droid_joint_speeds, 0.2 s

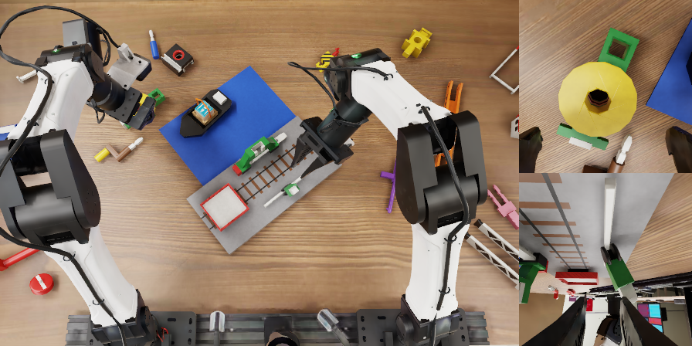R joints 15 127 93 -78 -40 58, 300 -53 82, -45 55 -71, -78 -63 0, 25. L joints 9 121 92 -51 8 36, 442 297 71, 21 -12 -97, -46 -89 1, 89. Camera 29 21 890, 31 1 -95, -1 -100 -1

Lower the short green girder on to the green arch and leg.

[0.00, 0.00, 0.00, 0.00, 0.00, 0.00, 0.73, 0.00, 0.00, 0.00, -0.01, 0.00, 0.00, 0.00]
